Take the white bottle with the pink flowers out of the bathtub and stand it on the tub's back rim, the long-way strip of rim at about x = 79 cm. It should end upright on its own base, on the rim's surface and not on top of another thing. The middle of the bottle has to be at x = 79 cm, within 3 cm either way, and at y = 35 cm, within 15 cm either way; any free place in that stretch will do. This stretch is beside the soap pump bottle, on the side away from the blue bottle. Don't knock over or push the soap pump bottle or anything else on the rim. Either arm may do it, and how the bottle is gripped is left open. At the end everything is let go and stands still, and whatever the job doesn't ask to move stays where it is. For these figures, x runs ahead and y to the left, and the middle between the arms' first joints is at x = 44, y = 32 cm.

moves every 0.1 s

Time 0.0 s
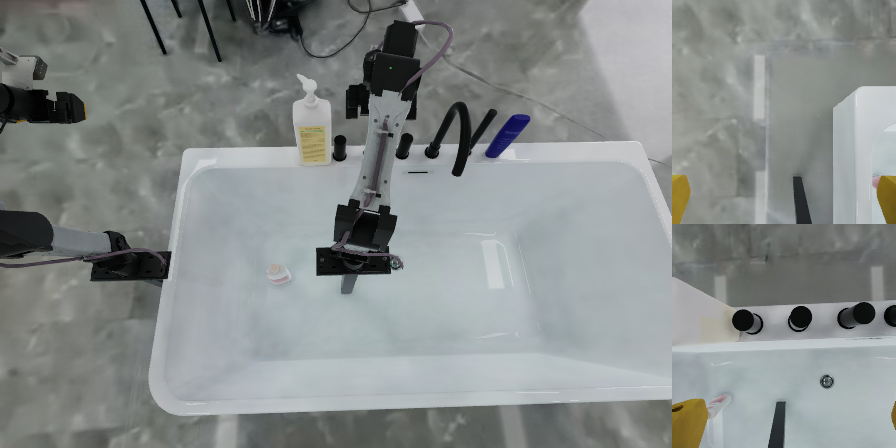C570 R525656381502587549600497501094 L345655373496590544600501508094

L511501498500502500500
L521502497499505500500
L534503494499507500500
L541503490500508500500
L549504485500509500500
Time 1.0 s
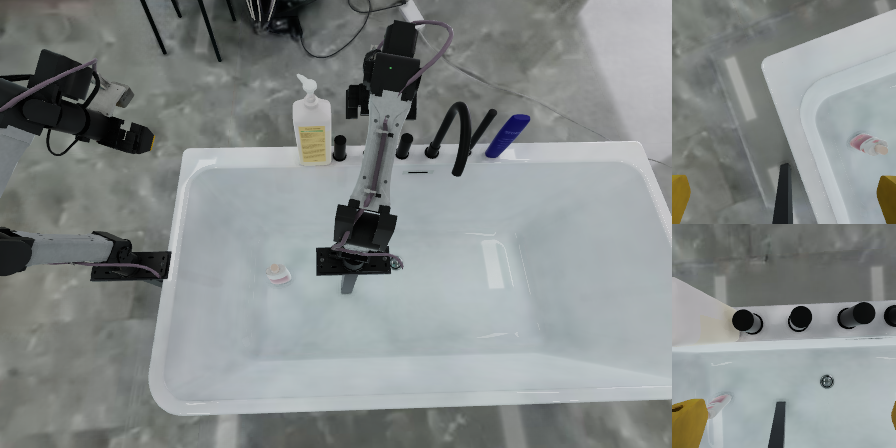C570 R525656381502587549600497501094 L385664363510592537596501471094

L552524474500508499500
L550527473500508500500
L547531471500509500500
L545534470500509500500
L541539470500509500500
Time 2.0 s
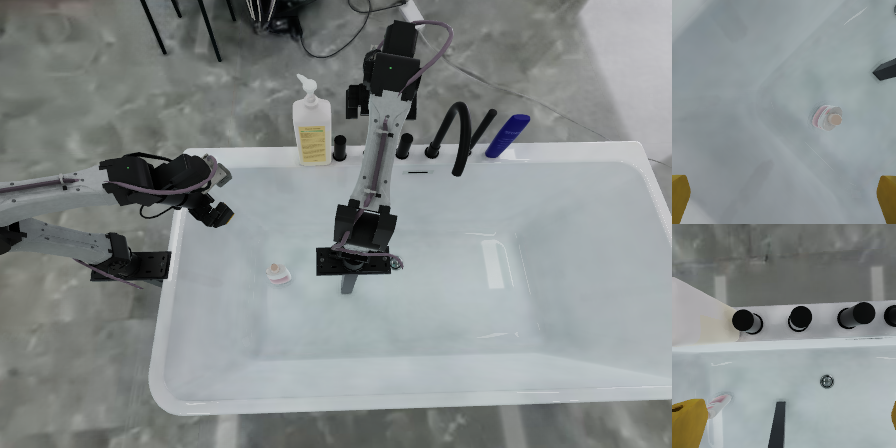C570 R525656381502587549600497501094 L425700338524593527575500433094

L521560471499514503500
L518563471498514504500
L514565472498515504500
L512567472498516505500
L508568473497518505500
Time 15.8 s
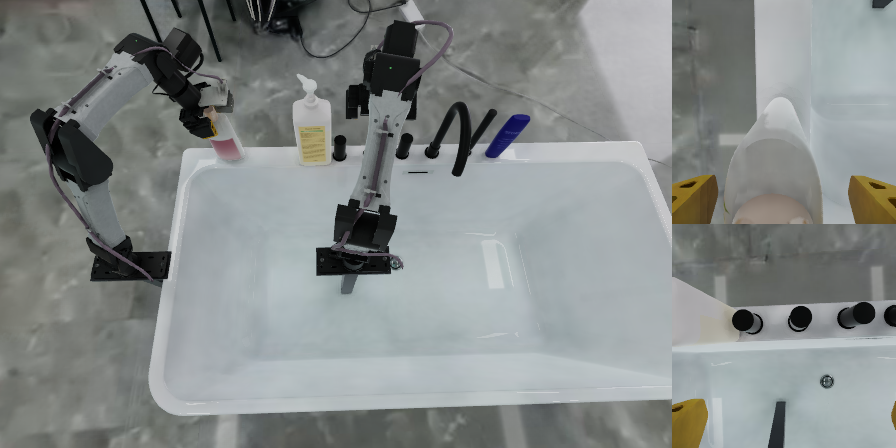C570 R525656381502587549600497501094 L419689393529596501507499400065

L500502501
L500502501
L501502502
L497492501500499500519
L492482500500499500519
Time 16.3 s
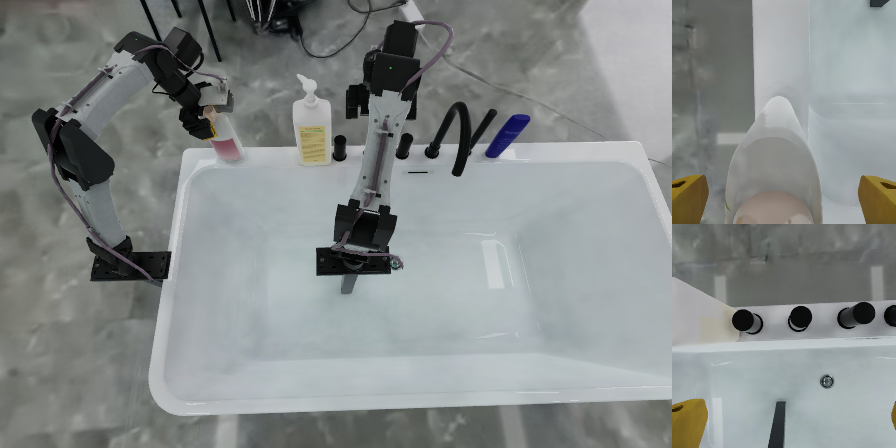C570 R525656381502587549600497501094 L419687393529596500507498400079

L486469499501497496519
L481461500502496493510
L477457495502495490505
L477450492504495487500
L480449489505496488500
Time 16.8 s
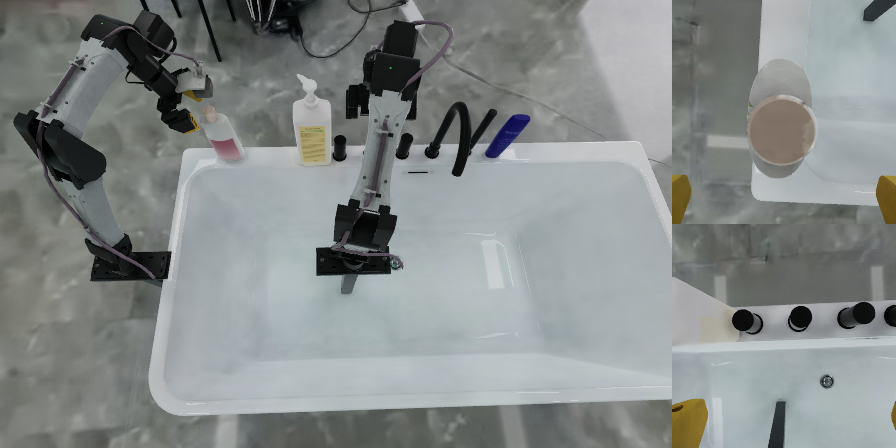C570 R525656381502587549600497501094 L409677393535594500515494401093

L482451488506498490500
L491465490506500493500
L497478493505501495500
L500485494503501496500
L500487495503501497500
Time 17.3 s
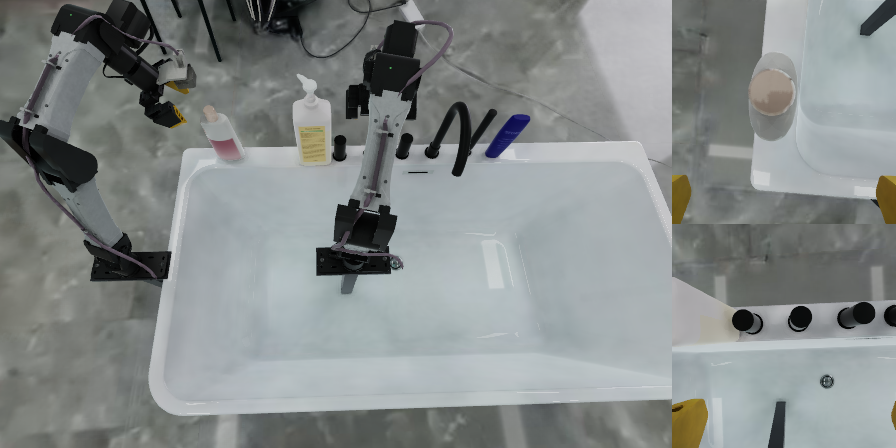C570 R525656381502587549600497501094 L406669391539592503516496401093

L499487495503501497500
L499488496503501498500
L499488496503500498500
L499490497503500498500
L500494498
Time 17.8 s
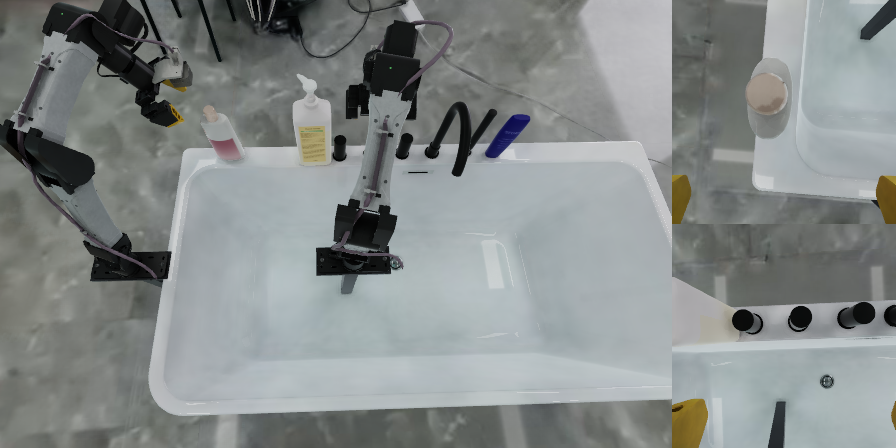C570 R525656381502587549600497501094 L406666389542591505516498401093

hold
L500504501
L500504501
L500504501
L500504501
L500504501
L500504501
L500504500
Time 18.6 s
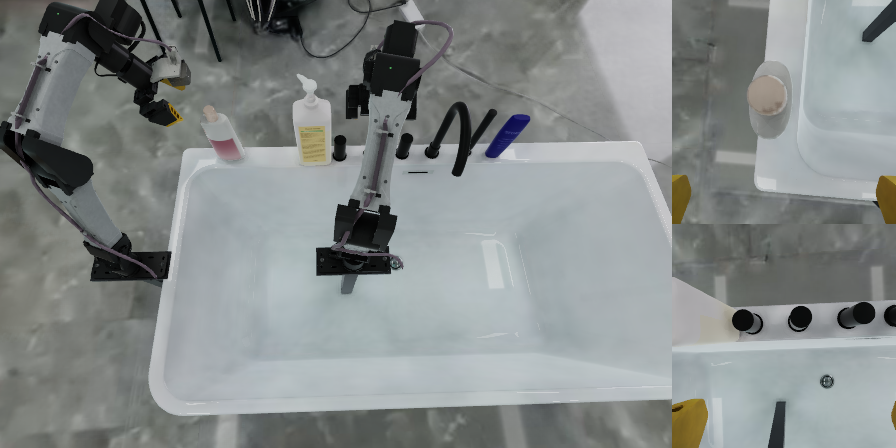C570 R525656381502587549600497501094 L406665389542591506516499401093

L500504500
L500503500
L500502501
hold
hold
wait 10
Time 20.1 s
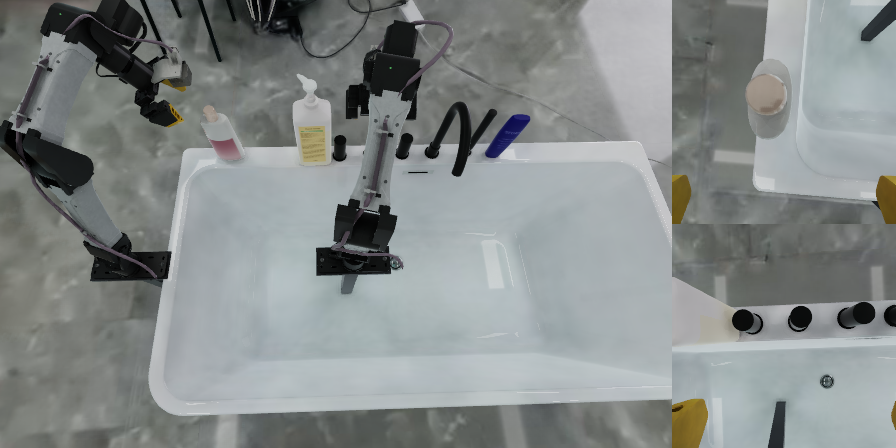C570 R525656381502587549600497501094 L406666389542591505516498401093

hold
hold
hold
hold
hold
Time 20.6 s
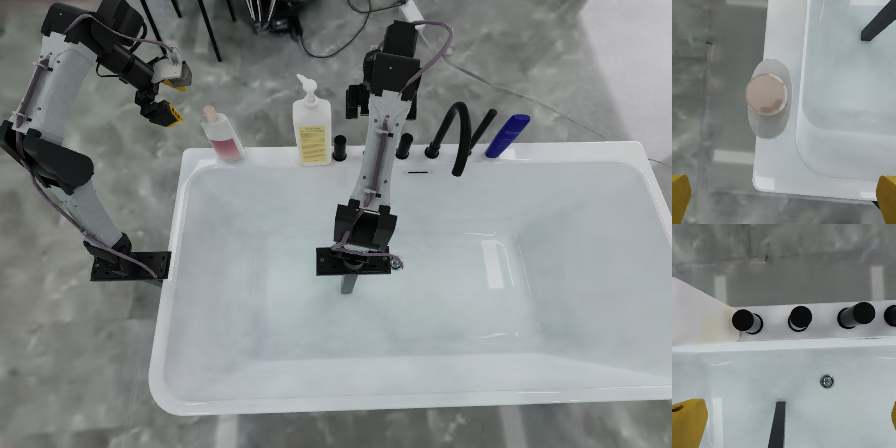C570 R525656381502587549600497501094 L406666389542591505516498401093

hold
hold
hold
hold
hold
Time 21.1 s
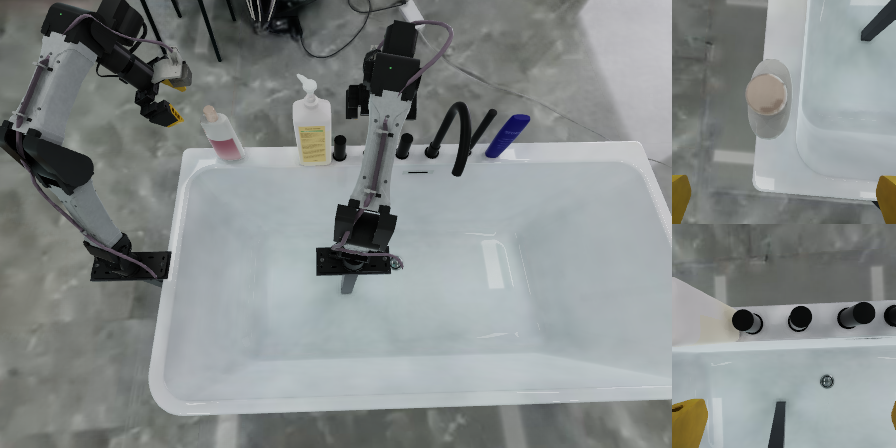C570 R525656381502587549600497501094 L406666389542591505516498401093

done
